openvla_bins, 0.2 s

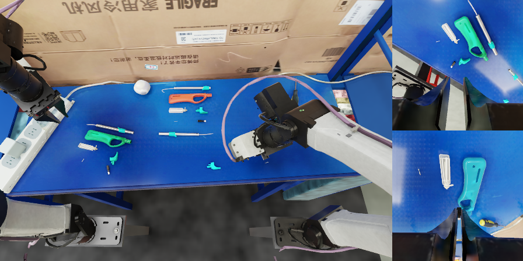R 221 25 673, -8 24 97, -40 -90 19, 5. L -352 -39 584, -10 27 96, 72 -65 26, 19. Camera 702, -1 -41 -91

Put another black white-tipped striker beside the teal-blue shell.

150 134 127 129 133 132 0 128 128 128 128 128 128 52
